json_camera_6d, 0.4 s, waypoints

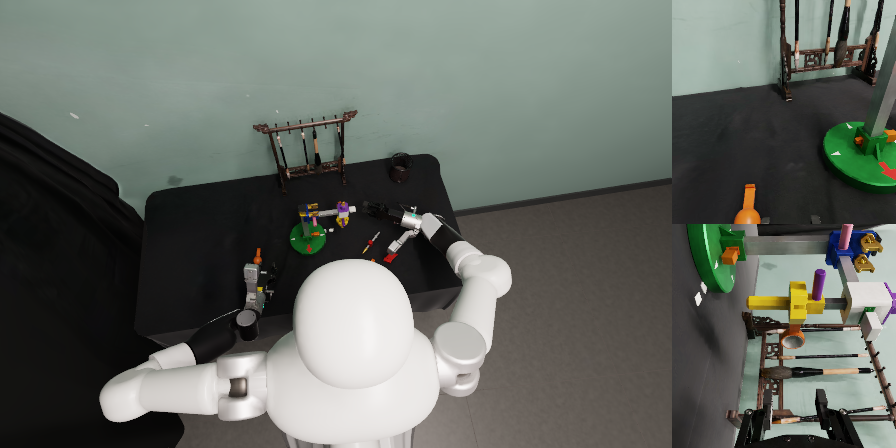R 114 -60 1299, -94 -29 15, 0 -45 -89, 41. L -251 154 1276, 8 -63 78, 100 7 -4, 39. Camera 1267, -2 -43 -90
{"right": {"position": [0.114, -0.060, 1.299], "rotation": [-0.327, 0.846, -0.421, -0.003, -0.447, -0.895], "gripper": 0.041}, "left": {"position": [-0.251, 0.154, 1.276], "rotation": [0.025, -0.778, -0.628, 0.997, 0.066, -0.043], "gripper": 0.039}}

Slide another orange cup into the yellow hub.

{"right": {"position": [0.113, -0.060, 1.299], "rotation": [-0.327, 0.846, -0.421, -0.003, -0.447, -0.895], "gripper": 0.041}, "left": {"position": [-0.301, 0.175, 1.273], "rotation": [0.016, -0.823, -0.567, 0.999, 0.030, -0.015], "gripper": 0.040}}
